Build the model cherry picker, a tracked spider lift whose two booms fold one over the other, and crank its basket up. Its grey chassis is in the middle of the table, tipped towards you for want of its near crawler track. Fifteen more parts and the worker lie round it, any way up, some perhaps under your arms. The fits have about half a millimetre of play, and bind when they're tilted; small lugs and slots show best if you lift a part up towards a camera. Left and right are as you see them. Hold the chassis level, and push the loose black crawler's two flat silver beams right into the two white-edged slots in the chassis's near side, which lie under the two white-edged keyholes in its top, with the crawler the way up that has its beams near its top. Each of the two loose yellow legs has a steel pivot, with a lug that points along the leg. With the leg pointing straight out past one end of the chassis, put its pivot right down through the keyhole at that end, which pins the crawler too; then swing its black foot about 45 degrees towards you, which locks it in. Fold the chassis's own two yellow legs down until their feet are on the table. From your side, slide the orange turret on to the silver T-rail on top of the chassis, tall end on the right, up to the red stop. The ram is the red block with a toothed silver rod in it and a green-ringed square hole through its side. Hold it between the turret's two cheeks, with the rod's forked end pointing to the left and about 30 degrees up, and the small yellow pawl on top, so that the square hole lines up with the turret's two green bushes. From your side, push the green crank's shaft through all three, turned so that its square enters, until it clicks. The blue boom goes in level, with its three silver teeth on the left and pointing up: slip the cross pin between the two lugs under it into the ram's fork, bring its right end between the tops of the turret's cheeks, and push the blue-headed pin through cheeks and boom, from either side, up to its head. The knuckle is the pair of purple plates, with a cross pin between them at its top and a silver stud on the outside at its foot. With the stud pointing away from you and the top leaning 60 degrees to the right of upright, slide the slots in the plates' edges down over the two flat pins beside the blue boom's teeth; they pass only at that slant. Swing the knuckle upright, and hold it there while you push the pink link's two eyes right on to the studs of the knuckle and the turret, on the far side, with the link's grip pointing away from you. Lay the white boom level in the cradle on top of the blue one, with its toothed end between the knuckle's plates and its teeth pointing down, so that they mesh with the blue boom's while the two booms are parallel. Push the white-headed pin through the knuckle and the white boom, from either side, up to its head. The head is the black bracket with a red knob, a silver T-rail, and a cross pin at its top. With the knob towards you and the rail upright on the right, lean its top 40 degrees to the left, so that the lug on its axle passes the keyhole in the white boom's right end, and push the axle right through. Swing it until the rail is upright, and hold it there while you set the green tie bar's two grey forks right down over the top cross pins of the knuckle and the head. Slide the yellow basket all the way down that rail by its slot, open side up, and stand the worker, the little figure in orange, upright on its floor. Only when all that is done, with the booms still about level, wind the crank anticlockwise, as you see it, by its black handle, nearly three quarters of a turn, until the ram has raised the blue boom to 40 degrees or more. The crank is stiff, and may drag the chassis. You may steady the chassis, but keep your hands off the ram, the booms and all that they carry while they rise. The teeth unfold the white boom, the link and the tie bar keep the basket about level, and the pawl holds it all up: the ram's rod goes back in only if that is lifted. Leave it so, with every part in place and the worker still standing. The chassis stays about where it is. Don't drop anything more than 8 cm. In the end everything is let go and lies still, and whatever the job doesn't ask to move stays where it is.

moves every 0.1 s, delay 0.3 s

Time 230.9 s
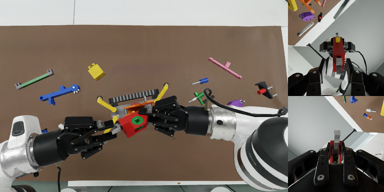C584 R497603250402519511506571430025e594545138 L482597241595519526495429571039e402550111

L516503513
L514503513
L511502512
L508502511
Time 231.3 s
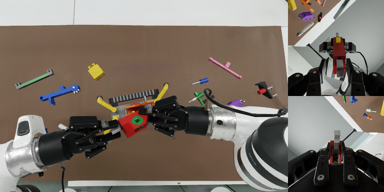C584 R497603250402519511506571430025e594545138 L485597241595519526495430571039e402550112

L507502510
L507502510
L507501510
L506502509
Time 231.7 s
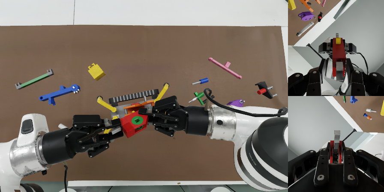C584 R497603250402519511506571430025e594545138 L486597242595519526495430571039e402550114

L505502507
L503502504
hold
hold
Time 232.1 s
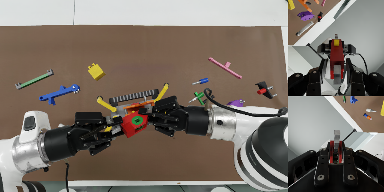C584 R497603250402519511506571430025e594545138 L487598244595519525495431572039e402549116

L498499498
L498499497
L498499497500500500461
L498499497500500500461
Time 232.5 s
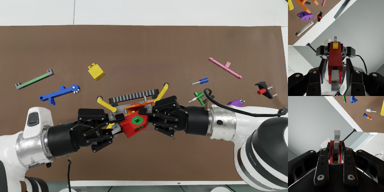C584 R497603250402519511506571430025e594545138 L488598245595519525495431572039e402548118

L498499497500500500462
L498499497500500500475
L498499497500500500475
L498499497500500500475
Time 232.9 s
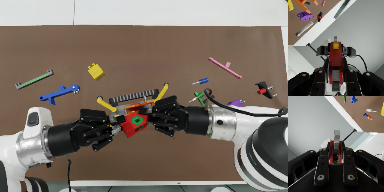C584 R497603250402519511506571430025e594545138 L488598245595519525495431572025e402548118

L498499497
L498499497
L498499497
L498500498
R500502501 L499500498
R501502501
R501502502
R501502502
